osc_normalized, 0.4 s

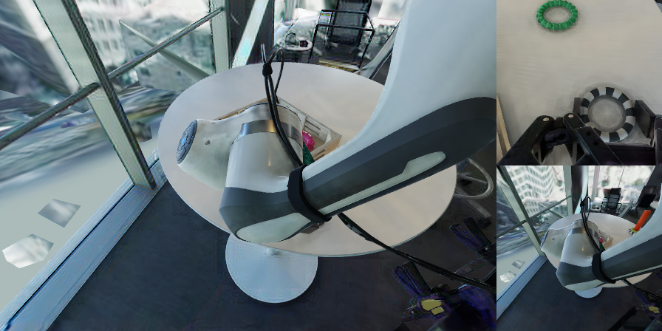R 478 245 13, -23 -68 -70, -95 31 1, 60. Camera 290 524 479, 60 -34 -73, -48 -88 1

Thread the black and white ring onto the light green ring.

[0.124, -0.409, 0.349, 0.039, -0.005, 0.001, 0.08]
